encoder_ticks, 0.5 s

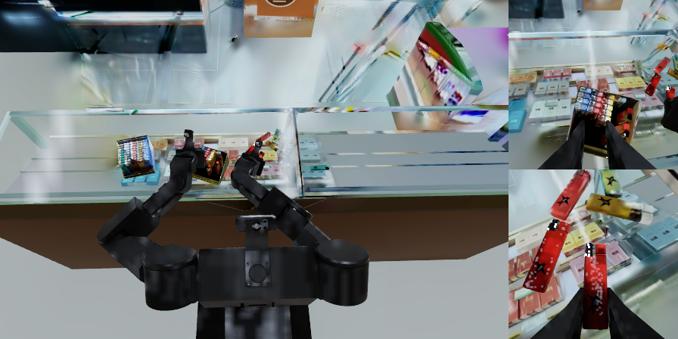R joints -40 -10 51 -57 -24 -75 48, 555 -26 15, 60 -30 -74, -46 -89 -1, 22. L joints 36 -39 -44 112 44 42 -60, 506 205 179, 76 -15 -63, -13 -99 7, 21. Camera -146 20 1181, 49 -2 -87, -3 -100 1
1598,1939,2627,1396,1770,1197,2594,22,2462,1604,1548,3325,2543,2527,1369,21

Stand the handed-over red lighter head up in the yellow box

1683,2049,2600,1144,1728,1353,2485,11,2462,1604,1548,3325,2543,2527,1369,22
